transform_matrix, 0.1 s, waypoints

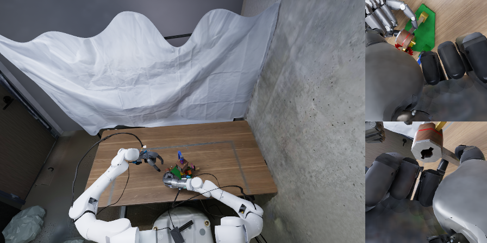R 465 77 115, 95 26 -17, 25 -96 -8, 18, tips -67 -151 218, -66 -176 218, -31 -144 124, -10 -148 121, 4 -149 111. L 469 131 214, -51 -31 -80, 86 -11 -50, 77, tips -63 119 229, -63 210 230, -23 143 133, -4 147 129, 11 154 118. Camera -90 -40 1311, 67 -1 -75, -6 -100 -3
right matrix: 0.180 0.253 0.950 0.465 -0.030 -0.964 0.263 0.077 0.983 -0.076 -0.166 0.115; gripper: 0.018; thumb: -0.067 -0.151 0.218; index: -0.066 -0.176 0.218; middle: -0.031 -0.144 0.124; ring: -0.010 -0.148 0.121; little: 0.004 -0.149 0.111
left matrix: -0.071 0.858 -0.509 0.469 0.944 -0.106 -0.312 0.131 -0.322 -0.503 -0.802 0.214; gripper: 0.077; thumb: -0.063 0.119 0.229; index: -0.063 0.210 0.230; middle: -0.023 0.143 0.133; ring: -0.004 0.147 0.129; little: 0.011 0.154 0.118

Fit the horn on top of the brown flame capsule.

right matrix: 0.178 0.252 0.951 0.462 -0.031 -0.965 0.261 0.076 0.983 -0.076 -0.164 0.117; gripper: 0.020; thumb: -0.066 -0.152 0.218; index: -0.065 -0.176 0.218; ring: -0.010 -0.148 0.122; little: 0.004 -0.150 0.111
left matrix: -0.070 0.858 -0.509 0.470 0.944 -0.108 -0.311 0.136 -0.321 -0.503 -0.803 0.212; gripper: 0.037; thumb: -0.058 0.130 0.228; index: -0.056 0.196 0.230; little: 0.011 0.155 0.117
